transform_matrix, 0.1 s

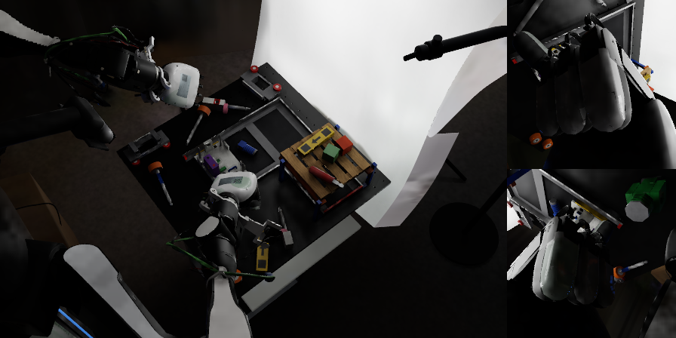R 316 -132 85, -20 28 -94, -81 -58 0, 59, tips 35 112 72, 37 30 79, 23 74 6, 39 72 -7, 54 70 -20. L 368 187 161, -29 19 -94, 79 -51 -35, 25, tips 36 -99 73, 36 -48 76, 19 -74 13, 34 -73 -1, 48 -73 -14. Camera 27 -540 1142, 33 39 -86, 76 -65 0
right matrix: 0.545 -0.815 -0.196 0.316 -0.764 -0.580 0.283 -0.132 -0.344 -0.005 -0.939 0.085; gripper: 0.059; thumb: 0.035 0.112 0.072; index: 0.037 0.030 0.079; middle: 0.023 0.074 0.006; ring: 0.039 0.072 -0.007; little: 0.054 0.070 -0.020
left matrix: 0.545 0.787 -0.290 0.368 0.839 -0.509 0.194 0.187 0.005 -0.349 -0.937 0.161; gripper: 0.025; thumb: 0.036 -0.099 0.073; index: 0.036 -0.048 0.076; middle: 0.019 -0.074 0.013; ring: 0.034 -0.073 -0.001; little: 0.048 -0.073 -0.014

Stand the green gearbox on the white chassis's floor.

right matrix: 0.545 -0.815 -0.196 0.317 -0.765 -0.579 0.282 -0.132 -0.344 -0.003 -0.939 0.084; gripper: 0.063; thumb: 0.035 0.111 0.072; index: 0.037 0.030 0.078
left matrix: 0.545 0.786 -0.291 0.367 0.839 -0.509 0.194 0.187 0.005 -0.350 -0.937 0.161; gripper: 0.031; thumb: 0.036 -0.098 0.073; index: 0.036 -0.049 0.076
